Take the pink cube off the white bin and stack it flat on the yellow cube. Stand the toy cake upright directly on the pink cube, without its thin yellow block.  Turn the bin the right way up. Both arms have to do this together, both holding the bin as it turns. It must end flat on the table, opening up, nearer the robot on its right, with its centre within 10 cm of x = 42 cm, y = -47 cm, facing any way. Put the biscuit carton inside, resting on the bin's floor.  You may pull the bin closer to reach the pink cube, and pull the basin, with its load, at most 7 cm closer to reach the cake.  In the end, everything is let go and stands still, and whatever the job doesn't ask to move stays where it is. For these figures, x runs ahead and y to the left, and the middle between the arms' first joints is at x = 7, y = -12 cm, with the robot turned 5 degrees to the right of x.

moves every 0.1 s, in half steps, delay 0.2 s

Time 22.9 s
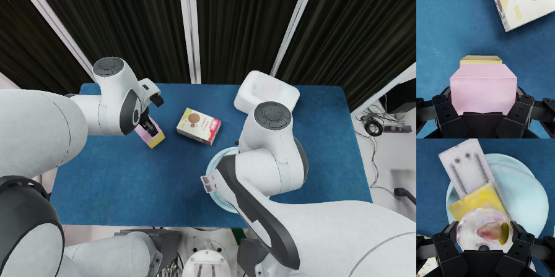C568 R529679297500600500492500400064e556550203 L443688332501600500568499427083e439551242

R497506498500500500460 L500512516
R497506498500500500460 L500512516
R497506498 L500512516
R497506498 L500512516
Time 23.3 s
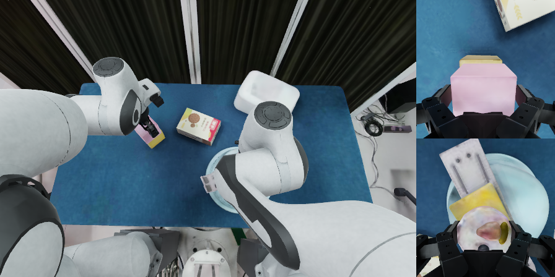C568 R529679297500600500492500400064e556550203 L443688333501600500568499427085e439551243

R497506498 L501512514
R498506499 L500510512
R499506497 L500506507
R499482497 L498480503
R498460499 L497454501
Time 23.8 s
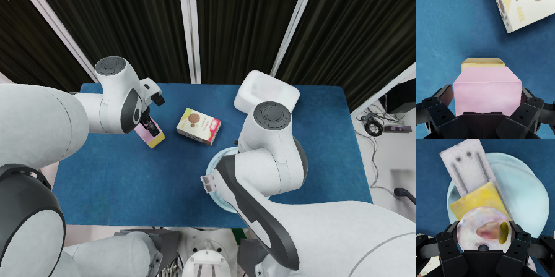C568 R529679297500600500492500400064e556550202 L443689334501600499567499426085e438551245

R484428504 L491414504
R472398509 L485378503
R428404528 L450372522
R391422541 L421378537
